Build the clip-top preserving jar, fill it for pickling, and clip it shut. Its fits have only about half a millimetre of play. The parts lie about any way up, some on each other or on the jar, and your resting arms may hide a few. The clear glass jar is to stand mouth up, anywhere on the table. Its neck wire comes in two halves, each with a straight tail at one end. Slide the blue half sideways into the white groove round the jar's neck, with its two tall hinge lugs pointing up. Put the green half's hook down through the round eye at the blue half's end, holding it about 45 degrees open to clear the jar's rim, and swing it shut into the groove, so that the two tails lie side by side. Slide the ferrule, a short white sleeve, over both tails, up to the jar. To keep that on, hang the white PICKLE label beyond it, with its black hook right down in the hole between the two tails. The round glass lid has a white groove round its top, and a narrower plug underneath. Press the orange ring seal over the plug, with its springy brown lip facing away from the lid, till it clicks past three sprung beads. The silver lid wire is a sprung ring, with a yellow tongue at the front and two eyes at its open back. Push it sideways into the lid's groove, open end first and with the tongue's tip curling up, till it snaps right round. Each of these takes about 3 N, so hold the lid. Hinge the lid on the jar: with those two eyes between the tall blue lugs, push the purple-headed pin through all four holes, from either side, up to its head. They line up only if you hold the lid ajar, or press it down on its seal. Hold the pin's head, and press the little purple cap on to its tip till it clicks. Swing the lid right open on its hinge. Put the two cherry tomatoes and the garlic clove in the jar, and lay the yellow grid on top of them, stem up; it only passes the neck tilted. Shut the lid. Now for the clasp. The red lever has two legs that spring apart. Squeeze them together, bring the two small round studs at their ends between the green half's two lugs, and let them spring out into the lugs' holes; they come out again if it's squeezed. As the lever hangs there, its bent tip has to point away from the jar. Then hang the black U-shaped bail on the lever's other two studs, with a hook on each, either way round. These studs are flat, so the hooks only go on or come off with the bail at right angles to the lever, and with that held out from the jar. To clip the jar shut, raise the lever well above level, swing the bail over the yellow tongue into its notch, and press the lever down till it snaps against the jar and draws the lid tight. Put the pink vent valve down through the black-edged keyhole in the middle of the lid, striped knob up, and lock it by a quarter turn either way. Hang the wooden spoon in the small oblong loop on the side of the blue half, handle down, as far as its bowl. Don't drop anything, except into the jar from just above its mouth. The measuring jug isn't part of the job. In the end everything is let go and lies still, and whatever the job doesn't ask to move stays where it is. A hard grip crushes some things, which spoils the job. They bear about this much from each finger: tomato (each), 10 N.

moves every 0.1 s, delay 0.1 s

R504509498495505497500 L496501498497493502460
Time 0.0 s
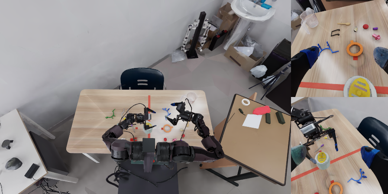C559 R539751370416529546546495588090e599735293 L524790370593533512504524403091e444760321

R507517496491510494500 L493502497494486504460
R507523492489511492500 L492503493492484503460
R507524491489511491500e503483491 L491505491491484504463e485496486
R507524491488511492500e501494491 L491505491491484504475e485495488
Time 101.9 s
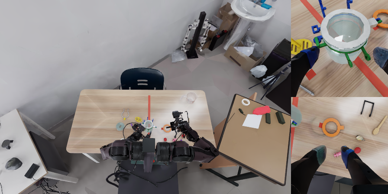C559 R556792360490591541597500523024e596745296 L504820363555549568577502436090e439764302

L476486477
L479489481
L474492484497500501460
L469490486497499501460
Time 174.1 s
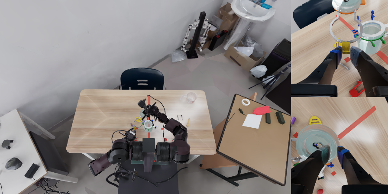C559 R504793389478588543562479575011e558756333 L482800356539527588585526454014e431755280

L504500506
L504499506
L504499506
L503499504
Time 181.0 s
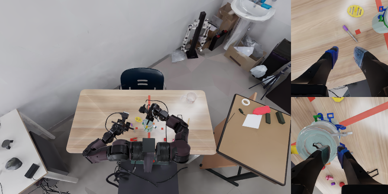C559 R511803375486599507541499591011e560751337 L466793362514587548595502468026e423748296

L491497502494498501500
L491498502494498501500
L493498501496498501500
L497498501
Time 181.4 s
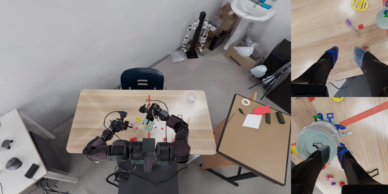C559 R511803375486599507541499591011e560750337 L462792362512590541596501471026e423747298

hold
hold
hold
hold
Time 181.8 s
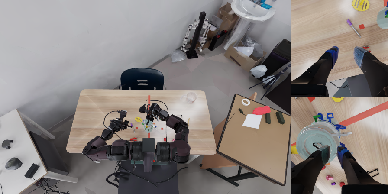C559 R511803375486599507541499591011e560750337 L462792362512590541596501471026e423747298

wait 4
R501503500
R502505499
R502508499
R501509499
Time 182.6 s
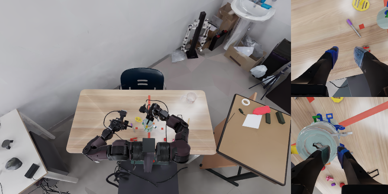C559 R511804376485599508542499591011e560751337 L462792362512590541596501471026e423747298

R500510498
R500508497
R499505497
R498502498
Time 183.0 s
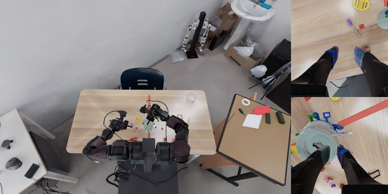C559 R512806376486599508543499590011e560751337 L462792362512591541596501471026e423747298

R498502498
R498502498
R498502498
R498501498
hold
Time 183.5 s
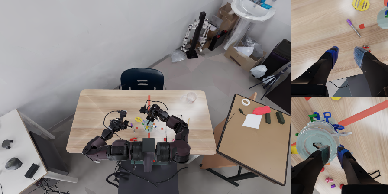C559 R512806376486599507542499591011e560751337 L462792362511591541596501471026e423747298

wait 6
R499503499
R499505499
R499507499
R500507499
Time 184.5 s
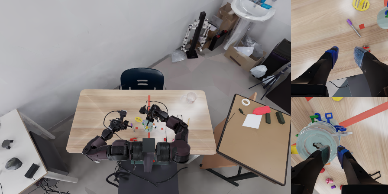C559 R511808375486599507542499591011e559752336 L462792362511591541596501471026e423747298

R500507499
R499507500
R500504500
hold
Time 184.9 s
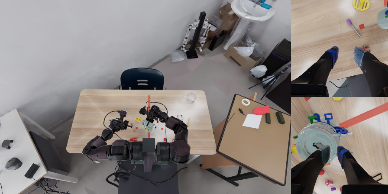C559 R511810375486599507542499591011e559752336 L462792362511591541596501471026e423747298

hold
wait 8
R501501499500507500490
R503501499500513500490
R504500499500516500490
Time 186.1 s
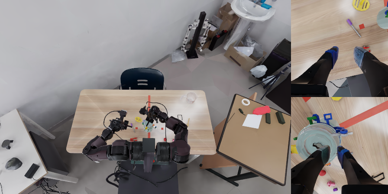C559 R511811375487599508549499587011e559753335 L462792362511591541596501471026e423747298

R505500499500517500490
R505500500500511500490
R504500501500504500490
R504500502
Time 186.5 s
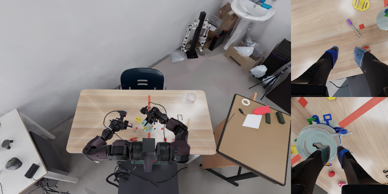C559 R511810374487599510560500580011e559754334 L462792362511591541596501471026e423747298

R504500502
R504500502
R504500502
R504500501
R503500501
R502500501
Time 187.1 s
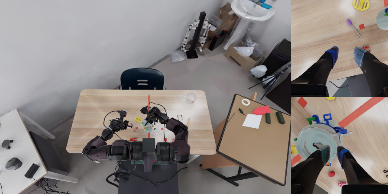C559 R511810374487599510561500579011e560754334 L462792362511591541596501471026e423747298

hold
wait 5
R501500500500500499514
R501500500500500499512
R500500500500500500509
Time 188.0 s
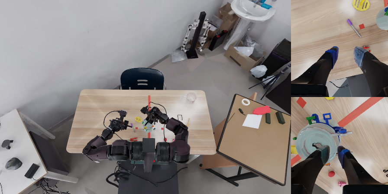C559 R512810375488599511562499578021e560754334 L462792362511591541596501471026e423747298

R498500498
R498500498
R498500498
R498500498
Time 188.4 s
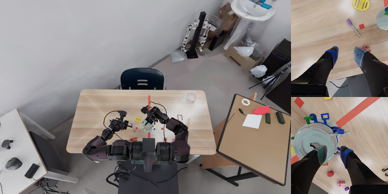C559 R512810375488599511562499578021e560754334 L462792362511591541596501471026e423747298

R498500498
R498500499
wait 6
R501494499
R502488498
R506480498
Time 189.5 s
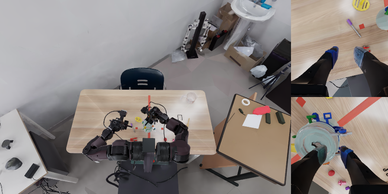C559 R512809373488599509561501579021e561754334 L462792362511591541596501471026e423747298

R509473499
R519482496502497500511
R528495492502494499511
R528502492501495498506e526492492
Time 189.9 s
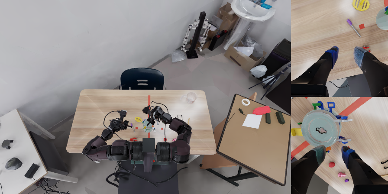C559 R519804370488599508558500581031e567752332 L462792362511591541596501471026e423747298

R527506489500495499500e526493490
R529508488501493499500
R531508488501494498500
R532511485500494498500
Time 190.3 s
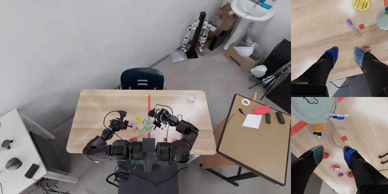C559 R530807365490599506552500585032e577750327 L462792362511591541596501471026e423747298

R531511486501494499500
R532511486501494498500
R532510486500494498500
R532510486500493498500
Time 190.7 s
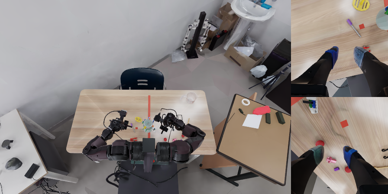C559 R541812359490599505545501590032e585748320 L462792362511591541596501471026e423747298

R532510486500494497500
R532511485500494498500e514495479
R532511485500493498500e514494479
R532510486500495498500
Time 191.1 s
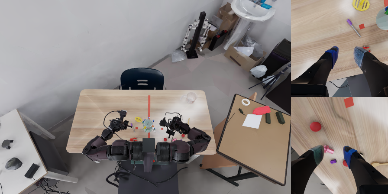C559 R554816352492600502536501593032e591745313 L462792362511591541596501471026e423747298

R531510487500495498500
R532510486500494498500
R531510486500494498500
R522506491500497498500
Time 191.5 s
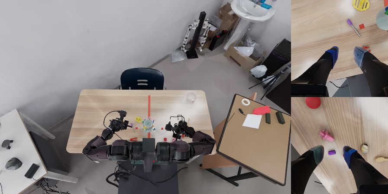C559 R565820347493600502528500596032e595742308 L462792362511591541596501471026e423747298

R517505493500497498500
R515505494500496499500
R517505493500497498500
R515504495
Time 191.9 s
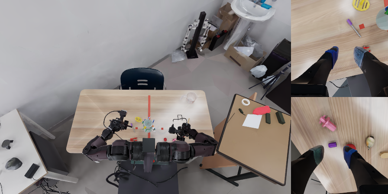C559 R571822344494600501525500597032e597739305 L462792362511591541596501471026e423747298

R511503496500498499500
R510502497
R508502498500498499500
R509502498
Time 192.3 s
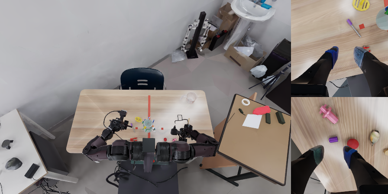C559 R574824342495600501523500597032e598738304 L462792362511591541596501471026e423747298

R508502498501498499500
R508502498
R505501499
R503500501
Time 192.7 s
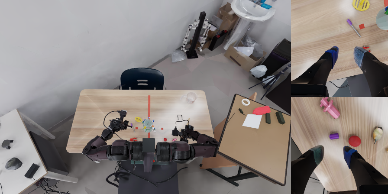C559 R576824341495600501522500598032e598738303 L462792362511591541596501471026e423747298

R502499502
R502499502
R501499502
R502499502
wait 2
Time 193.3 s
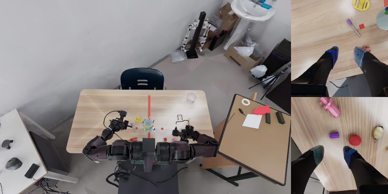C559 R576824341496600501521500598032e598738303 L462792362511591541596501471026e423747298

hold
R500508500
R500515499499501499500
R498513498
R496512498
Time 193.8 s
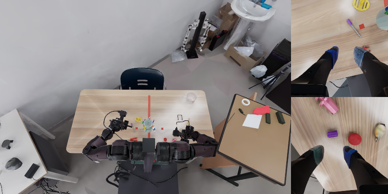C559 R577828341497600500522500598032e597739304 L462792362511591541596501471026e423747298

R499513499500501500500
R498513498
R496511498499501500500
R496509499
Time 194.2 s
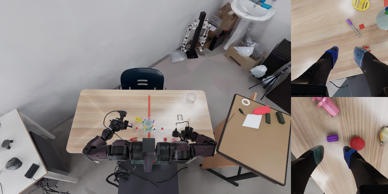C559 R577832341498600500523500597032e596742305 L462792362511591541596501471026e423747298

R496509499
R498506499
R497506499
R497508499
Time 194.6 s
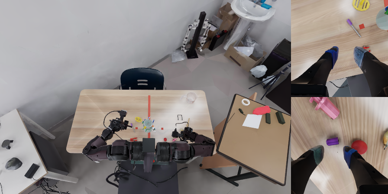C559 R578834341498600500524500597032e595744306 L462792362511591541596501471026e423747298

R496506499
R497503499
R497502500
R497502499500500501468
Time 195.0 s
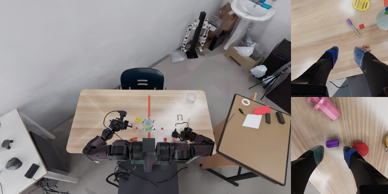C559 R577835341498600500524500597032e594744306 L462792362511591541596501471026e423747298

R497501500500500501468
R497501499500500500480
R498501499500500500480
R498501499500500500480
R498501499
R498501499
R498501500
R498501499
R497501499
R497501500
R498501499
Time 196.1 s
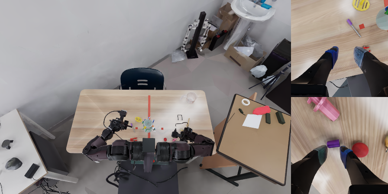C559 R577835341498600500524500597020e595744306 L462792362511591541596501471026e423747298

R497501499
R494486499
R491472499
R480473501501505501490
R472481503502510500490
R465487503501511502490
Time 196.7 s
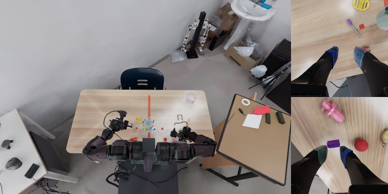C559 R571827339500600500531500595020e596742305 L462792362511591541596501471026e423747298

R462491502501510503490
R461494502501510502490
R458494501501510502490
R470496500500506502490e490516501
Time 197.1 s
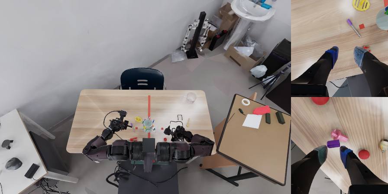C559 R557825340500600501545499589020e593747307 L462792362511591541596501471026e423747298

R471496500500507502490e488516501
R467495499500510501490
R457494499500510502490
R470495500500506502490
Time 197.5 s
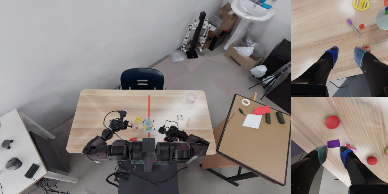C559 R545824340500600501557499582020e587753308 L462792362511591541596501471026e423747298

R472496501501506502490
R469495501501510501490
R458494501501510502490
R472495501501506502490
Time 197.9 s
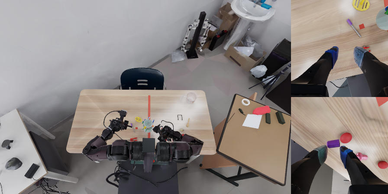C559 R533822340499600502566500575020e580759311 L462792362511591541596501471026e423747298

R472497500500506501490
R471498501500510499490
R458497501501510502490
R473497502501506501490
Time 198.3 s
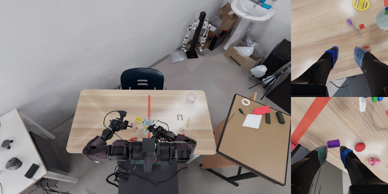C559 R521822339498600502575500566020e571764314 L462792362511591541596501471026e423747298

R475501501500506501490
R474505502500509500490
R468506501500509500490
R480504500500505500490
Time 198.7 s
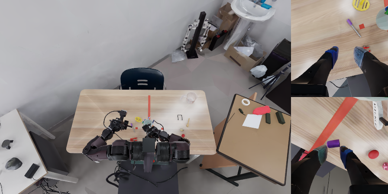C559 R511823339498600503582500557020e562767315 L462792362511591541596501471026e423747298

R485503500500504500490
R487504502501505500490
R484504501500504500490e482506494
R487504501500503500490e484505493
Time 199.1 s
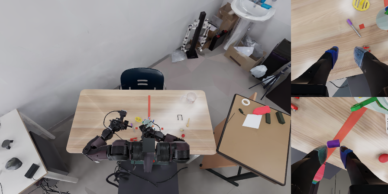C559 R505825340499600504585499553020e556769315 L462792362511591541596501471026e423747298

R489503498499503501490
R492503499500503500490
R493502501500503500490
R492502500500503500490
